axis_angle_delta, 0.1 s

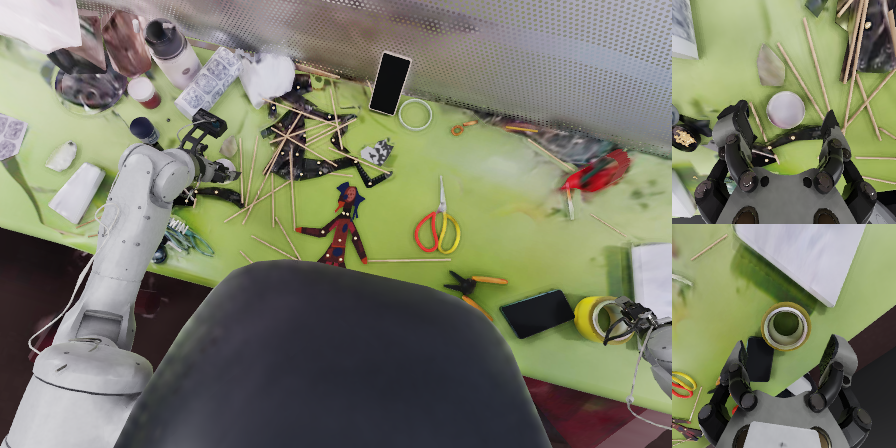R 288 -598 132, 30 -30 -91, -71 -71 0, 105. L 420 361 49, 41 -11 -90, -25 -97 0, 91. Camera 178 8 960, 18 5 -98, 25 -97 0

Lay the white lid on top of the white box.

right position: 0.0 0.0 0.0; gripper: 10.6
left position: 0.9 -0.4 -2.4; rotation: -0.37 0.85 -0.38 0.3; gripper: 9.0
